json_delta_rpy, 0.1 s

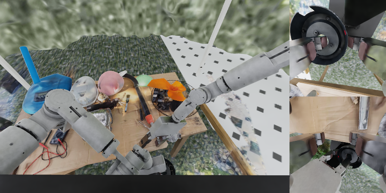R 334 -32 738, -10 39 -91, 20 -89 -40, 101. L 189 -60 621, -1 -17 -99, -19 97 -17, 62. Base. Head 0 50. Camera 62 -2 1522, 64 0 -76, 0 -100 0

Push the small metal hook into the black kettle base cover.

{"right": {"position": {"x": 1.5, "y": 1.4, "z": 3.0}, "rotation": {"roll": 0.0, "pitch": -0.2, "yaw": -0.1}}, "left": {"grip": 0.60}}
